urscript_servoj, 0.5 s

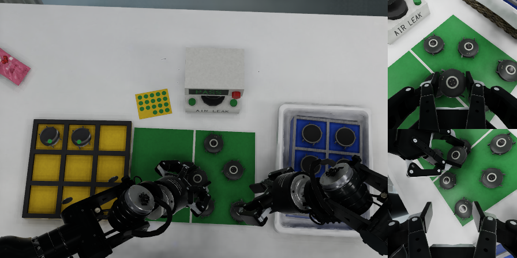R joints 58 -37 3 89 78 -36 -15, 302 -99 121, 1 54 -84, 77 -54 -34, 59. L joints -31 9 -28 -83 -48 38 -20, 355 2 47, 45 -45 -77, -71 -71 -1, 46. Camera 155 0 1101, 28 2 -96, 7 -100 0
servoj([1.0203, -0.6474, 0.0499, 1.5593, 1.3691, -0.6314, -0.2617]) # right
rq_move(83) # right
servoj([-0.5483, 0.1561, -0.4943, -1.4471, -0.8404, 0.6576, -0.3431]) # left
rq_move(120) # left

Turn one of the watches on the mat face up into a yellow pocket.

servoj([1.0803, -0.4282, -0.2125, 1.4724, 1.1044, -0.5251, -0.1329]) # right
rq_move(68) # right
servoj([-0.5489, 0.1554, -0.4938, -1.4483, -0.8397, 0.6576, -0.3439]) # left
rq_move(173) # left
